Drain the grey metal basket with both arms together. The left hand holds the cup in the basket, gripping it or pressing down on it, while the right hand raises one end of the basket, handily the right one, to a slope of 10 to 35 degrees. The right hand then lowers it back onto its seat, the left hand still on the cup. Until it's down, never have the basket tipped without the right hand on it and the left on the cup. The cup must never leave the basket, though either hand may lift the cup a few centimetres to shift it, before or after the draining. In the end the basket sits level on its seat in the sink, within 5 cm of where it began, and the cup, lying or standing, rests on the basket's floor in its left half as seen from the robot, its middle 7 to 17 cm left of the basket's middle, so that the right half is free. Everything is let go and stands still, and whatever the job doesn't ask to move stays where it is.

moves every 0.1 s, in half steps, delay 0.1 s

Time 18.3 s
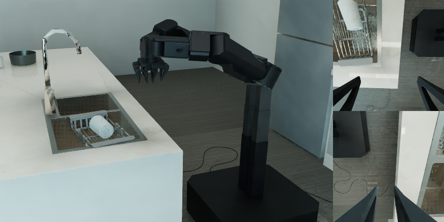C520 R478643757502600494406500465029e508576826 L481615665493598516593501536099e555568652

B519495499
B519495499
B520495498
B520495498
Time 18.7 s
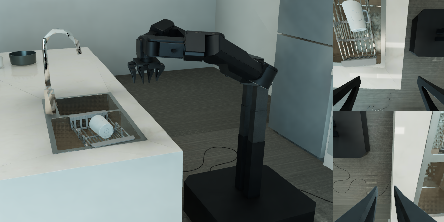C520 R474643757502600494406500465029e503576825 L477615665493598517593501536099e551568651

B520495499
B520495499
B520495499
B520495499
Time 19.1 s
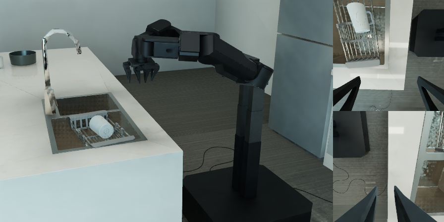C520 R469643756502600494406500465029e498576825 L471615664493598517593501536099e545568651

B520495499
B519495499
B519495499
B519495499
